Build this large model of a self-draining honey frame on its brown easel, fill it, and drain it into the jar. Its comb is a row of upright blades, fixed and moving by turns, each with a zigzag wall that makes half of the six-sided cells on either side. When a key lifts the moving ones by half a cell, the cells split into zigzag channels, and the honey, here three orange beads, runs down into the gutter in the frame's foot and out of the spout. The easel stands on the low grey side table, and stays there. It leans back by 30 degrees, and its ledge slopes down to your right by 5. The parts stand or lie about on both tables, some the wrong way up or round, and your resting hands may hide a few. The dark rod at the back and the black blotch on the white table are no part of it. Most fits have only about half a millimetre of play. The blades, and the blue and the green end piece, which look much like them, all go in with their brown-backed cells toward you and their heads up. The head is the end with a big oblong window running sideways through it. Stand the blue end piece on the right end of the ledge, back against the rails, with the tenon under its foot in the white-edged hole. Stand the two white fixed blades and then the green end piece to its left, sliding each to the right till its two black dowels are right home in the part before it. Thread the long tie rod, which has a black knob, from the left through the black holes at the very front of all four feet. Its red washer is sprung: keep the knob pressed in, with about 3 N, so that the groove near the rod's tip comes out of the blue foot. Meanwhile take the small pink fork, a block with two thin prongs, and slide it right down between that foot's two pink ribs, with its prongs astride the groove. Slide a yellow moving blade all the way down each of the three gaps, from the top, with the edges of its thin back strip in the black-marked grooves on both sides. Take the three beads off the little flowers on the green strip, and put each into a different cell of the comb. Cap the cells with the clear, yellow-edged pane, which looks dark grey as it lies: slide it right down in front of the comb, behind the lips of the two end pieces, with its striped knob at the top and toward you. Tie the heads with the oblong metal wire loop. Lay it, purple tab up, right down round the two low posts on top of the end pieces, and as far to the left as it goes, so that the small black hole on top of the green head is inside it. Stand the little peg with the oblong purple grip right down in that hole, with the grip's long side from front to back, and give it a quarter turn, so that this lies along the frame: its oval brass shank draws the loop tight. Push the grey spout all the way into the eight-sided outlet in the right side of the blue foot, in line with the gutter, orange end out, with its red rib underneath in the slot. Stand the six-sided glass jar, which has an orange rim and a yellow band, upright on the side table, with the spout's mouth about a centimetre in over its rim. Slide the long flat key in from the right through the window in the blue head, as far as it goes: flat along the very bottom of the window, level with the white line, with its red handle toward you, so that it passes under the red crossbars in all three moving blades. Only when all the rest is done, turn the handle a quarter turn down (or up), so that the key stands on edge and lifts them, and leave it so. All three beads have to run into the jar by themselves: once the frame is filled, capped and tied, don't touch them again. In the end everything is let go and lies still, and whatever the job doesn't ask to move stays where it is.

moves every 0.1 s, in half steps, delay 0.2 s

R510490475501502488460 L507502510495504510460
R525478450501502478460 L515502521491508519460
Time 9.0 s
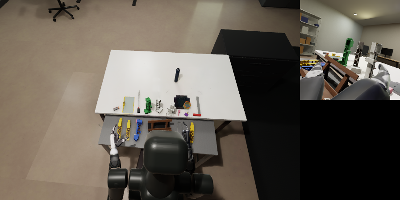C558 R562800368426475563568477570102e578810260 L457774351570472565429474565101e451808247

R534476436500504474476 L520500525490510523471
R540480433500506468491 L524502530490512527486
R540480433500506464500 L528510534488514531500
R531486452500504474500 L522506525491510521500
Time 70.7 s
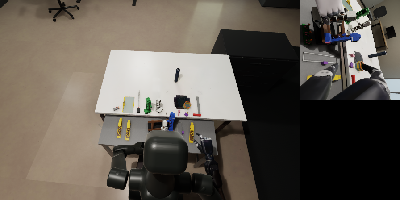C558 R588779342449542575515418555045e614793236 L535807360492556583600505507024e454796319

L494492506510500505490e498496504
L496496504506498504490e500498502
L496498504
L496498502
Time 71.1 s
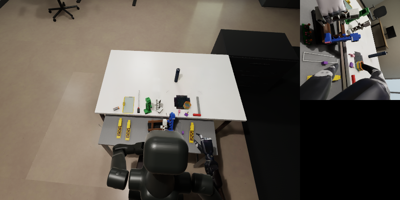C558 R588779342449542575515418555045e614793236 L534805361491550586600507507024e454795320

L498500502
L498500502
hold
hold
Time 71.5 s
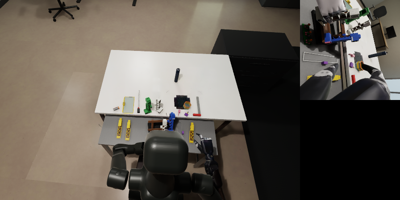C558 R588779342449542575515418555045e614793236 L534805361490549587599508507024e454795320

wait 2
L500510530
L500518554
L498516564e489460543
L495506548e489456547
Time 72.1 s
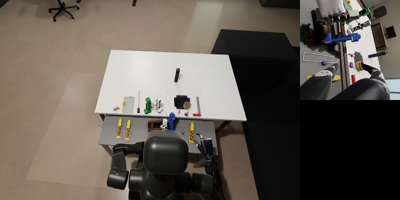C558 R588779342449542575515418555045e614793236 L534807365490549587599508506024e453793322

L498510534
L504518526
L503524520e499478522
L503516516e500474524
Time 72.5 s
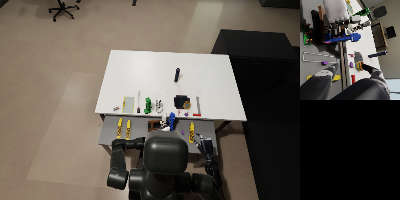C558 R588779342449542575515418555045e614793236 L534810374489548587599508508025e452788328

L501510516
L501508514
L501510510
L503512510500500500490
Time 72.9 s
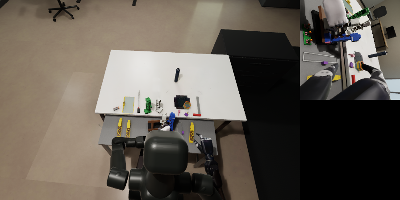C558 R588779342449542575515418555045e614793236 L534813376489548587599508508025e452786330

L503512510e505488512
L504506506e503486512
L504500504
L504498502
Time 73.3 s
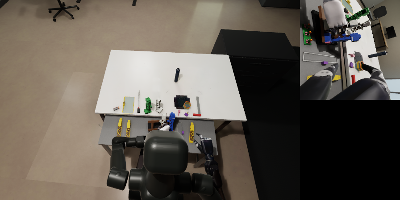C558 R588779342449542575515418555045e614793236 L534816378488547587599509508025e452785331

hold
hold
hold
hold
hold
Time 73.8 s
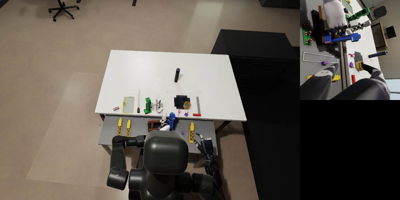C558 R588779342449542575515418555045e614793236 L534815378489547587599509508025e452784331

hold
L502504498
L504510496
L504510496498500498490
L504512496
L502514498500498498490
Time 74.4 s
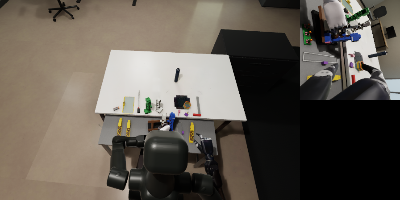C558 R588779342449542575515418555045e614793236 L535816378489548587599508508025e453784331

L500510498
L502504498
hold
hold
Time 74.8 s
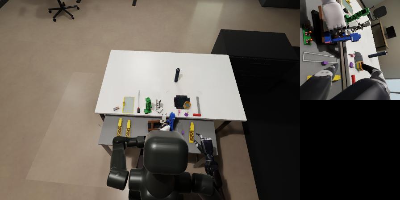C558 R588779342449542575515418555045e614793236 L535817378489548587599507509025e453785331

L500502498500500502515
L500502498500500502515
L500502498500500500510
hold
hold
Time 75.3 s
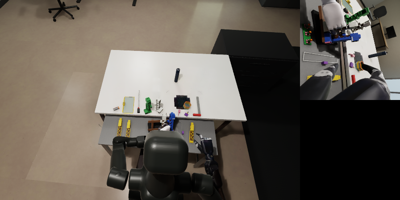C558 R588779342449542575515418555045e614793236 L535817378489548587599507509027e453785331

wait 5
L499492488
L500486476
L504476464
L503472456
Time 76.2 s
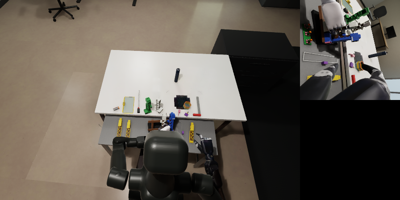C558 R588779342449542575515418555045e614793236 L535816376489548587599507509027e453785330

L500454470498516498500
L495440488498528496500
L480436507502532496470
L477440512502534494470
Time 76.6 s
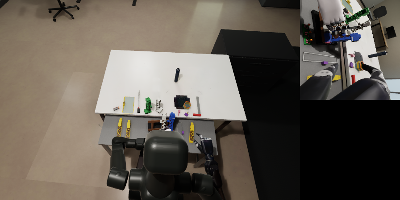C558 R588779342449542575515418555045e614793236 L536809369498551586600506499027e449782332

L473458510500534496500e434422529
L469468512500532496500e439424522
L471482512500534496500
L471494510498532496500
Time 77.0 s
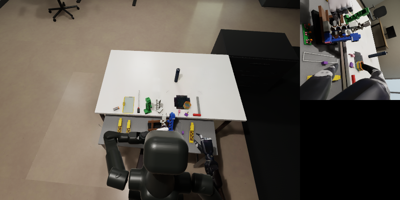C558 R588779342449542575515418555045e614793236 L533800368524551583596500473000e437771336

L470508508496532496500
L472516508496532494500
L473532510496532494500
L472544508496532494500
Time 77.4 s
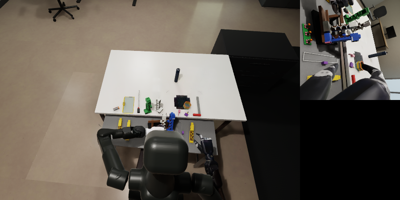C558 R588779342449542575515418555045e614793236 L529801368547551572585495448000e431764336

L476556506494530496500
L482558505496528496500
L492546501496520496500
L500538502496512498500
